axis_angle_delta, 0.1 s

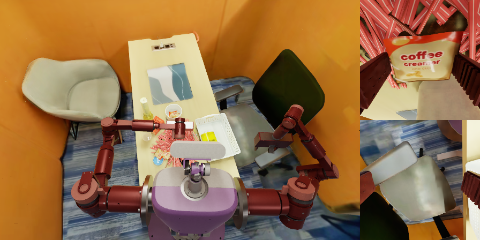R 308 -417 165, -2 -2 -100, 3 100 -3, 92. L 482 60 36, 30 1 -95, 1 100 2, 63. Camera -91 45 1225, 47 1 -88, 2 -100 0

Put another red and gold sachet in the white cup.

right position: 0.0 0.0 0.0; rotation: -1.00 0.02 0.03 0.1
left position: 0.3 0.0 0.2; rotation: -0.01 -1.00 0.00 3.9; gripper: 5.2
